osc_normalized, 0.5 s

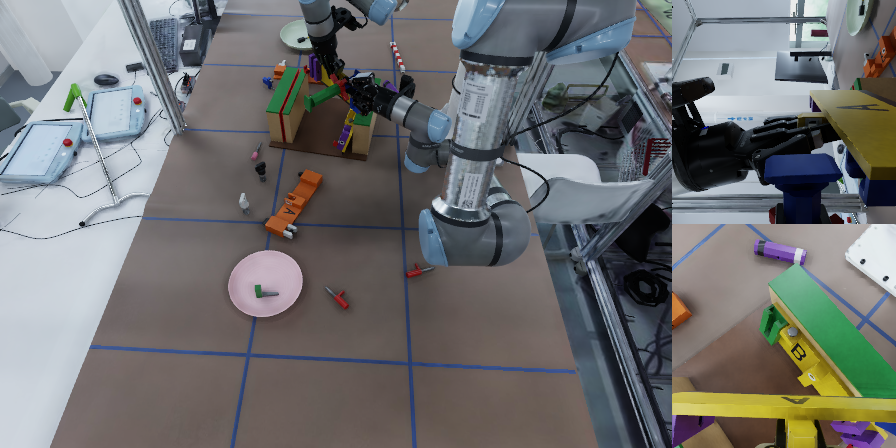R 433 -14 238, -20 -17 -97, -64 77 0, 21. L 391 90 282, 82 -57 0, 0 0 -100, 26. Camera 377 1112 1026, 3 -58 -82, -100 -4 0

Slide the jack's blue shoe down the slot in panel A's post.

[0.001, -0.004, -0.033, 0.000, 0.000, 0.000, 1.00, 0.001, -0.001, -0.050, 0.014, 0.000, -0.014, 0.99]
